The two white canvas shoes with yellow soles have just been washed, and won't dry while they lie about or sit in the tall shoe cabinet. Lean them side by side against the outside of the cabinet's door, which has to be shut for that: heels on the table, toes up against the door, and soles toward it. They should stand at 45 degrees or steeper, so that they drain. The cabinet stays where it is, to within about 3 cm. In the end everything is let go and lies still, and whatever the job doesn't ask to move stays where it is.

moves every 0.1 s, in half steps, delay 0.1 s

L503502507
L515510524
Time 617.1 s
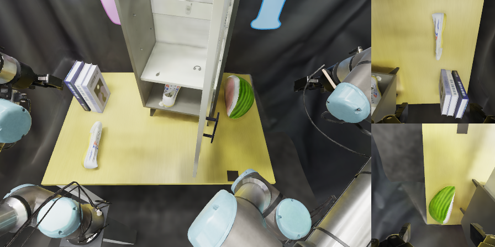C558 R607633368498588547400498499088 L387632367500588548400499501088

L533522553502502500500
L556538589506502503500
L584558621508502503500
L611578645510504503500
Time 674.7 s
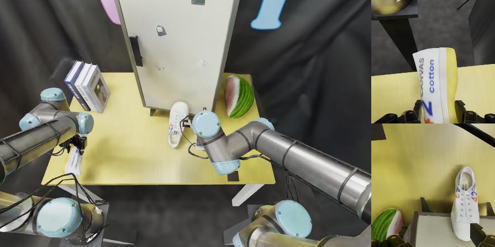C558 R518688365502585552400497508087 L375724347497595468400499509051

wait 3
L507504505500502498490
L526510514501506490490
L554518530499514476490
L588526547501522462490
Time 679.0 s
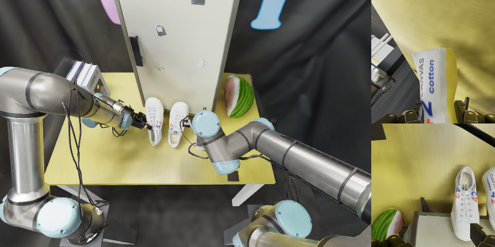C558 R518688365502585552400497508087 L460735392590534472505554584051

L503506507
L503506507
L501506506
L501506504
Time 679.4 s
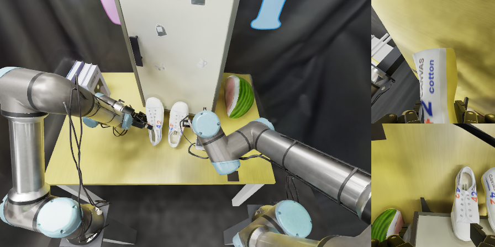C558 R518688365502585552400497508087 L460735393590534472505554584051

L501506504
L501506504
L501506504
L501506504
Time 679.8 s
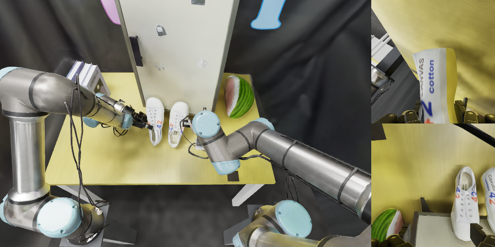C558 R518688365502585552400497508087 L460736394590534472505554584051

L502506502
L502506502
L500508502
L500508500
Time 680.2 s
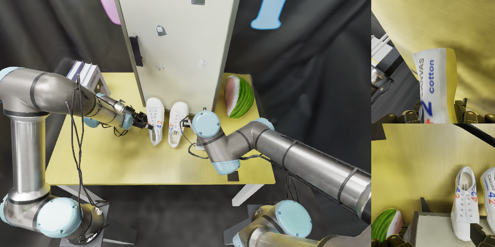C558 R518688365502585552400497508087 L460737394590535472505554584051

L500508500
L500506500
L500506500
L500506500
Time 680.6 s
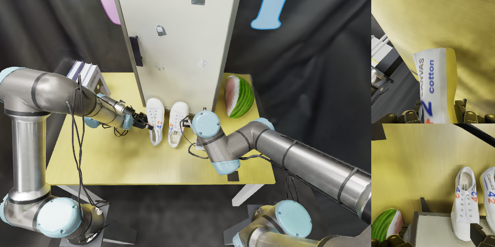C558 R518688365502585552400497508087 L460738394590535472505554584051

L500508500
L500508502
L500508502
L500508502
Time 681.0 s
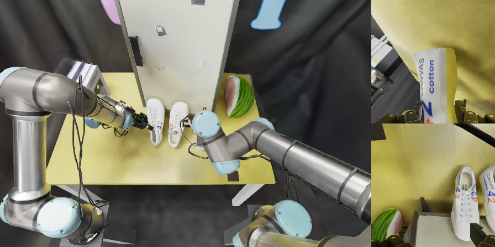C558 R518688365502585552400497508087 L460739394590535472505554584051

L500506500
L500500500
hold
L500498500
L498496498
L498494498
L496494497
L496494497
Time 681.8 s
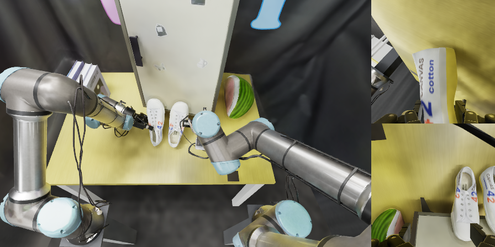C558 R518688365502585552400497508087 L461739394590534472505554584052

L498494500
L498494500
L498496500
L498496500500500500536
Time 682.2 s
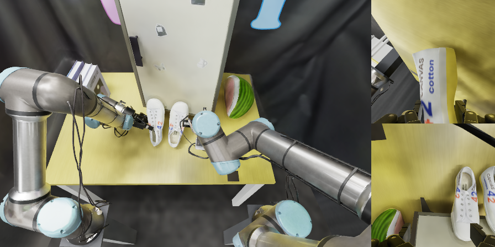C558 R518688365502585552400497508087 L460738394590534472505554584052

L498498500500500500536
L500498500500500500536
L500500500500500500536
L500500500500500500529
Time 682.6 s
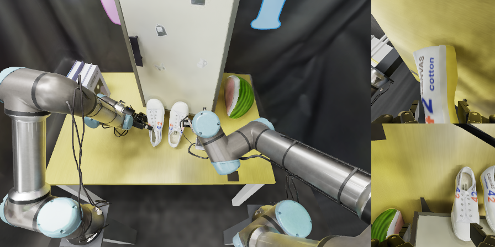C558 R518688365502585552400497508087 L460738394590534472505554584067

L500502500500500500514
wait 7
L490496501
L479490503
L469484506
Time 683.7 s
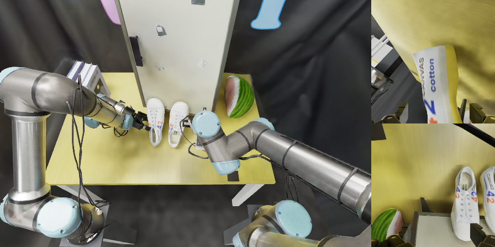C558 R518688365502585552400497508087 L460738394590534472505554584087

L462478509
L458476510
L456474510
L456474510
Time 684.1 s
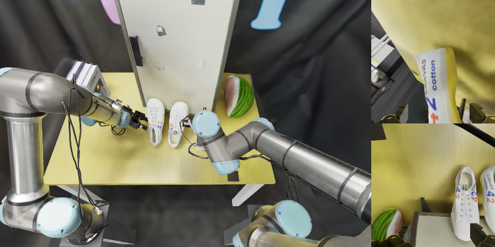C558 R518688365502585552400497508087 L456736395590534472505554584087

L460474509
L459442490500494502500
L458410470499490506500
L456380451501486510500
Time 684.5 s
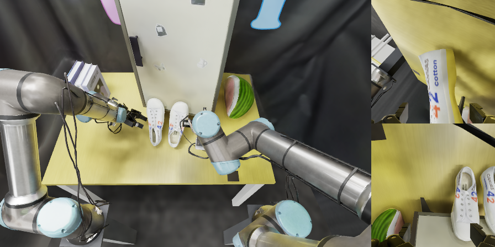C558 R518688365502585552400497508087 L451733395590535473505554584087

L454362439500482512500
L455352433500480514500
L454348429500480514500
L454346427500480514500
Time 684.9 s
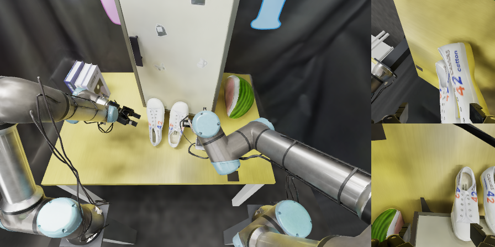C558 R518688365502585552400497508087 L445717389590539479496554584087

L454346427500480514500
L466382443501484510500
L475420460501490506500
L487454476499494504500
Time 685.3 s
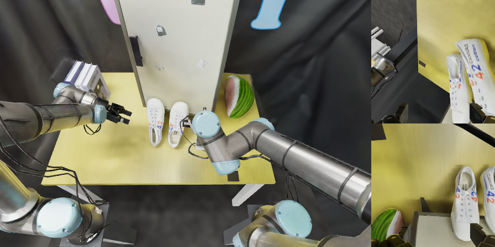C558 R518688365502585552400497508087 L440700381589544486487554583087

L494476487
L497488493
L499494496
L498496498
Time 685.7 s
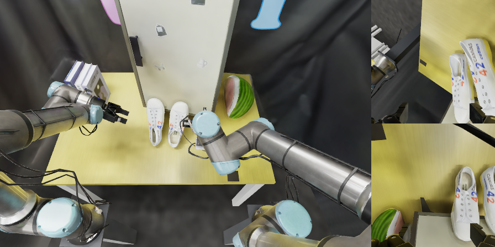C558 R518688365502585552400497508087 L439696379589545487485554583087

hold
hold
hold
hold
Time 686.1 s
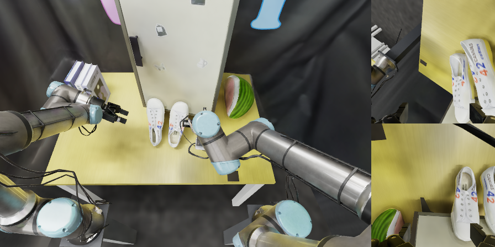C558 R518688365502585552400497508087 L439695378588545487484554583087

hold
hold
hold
hold
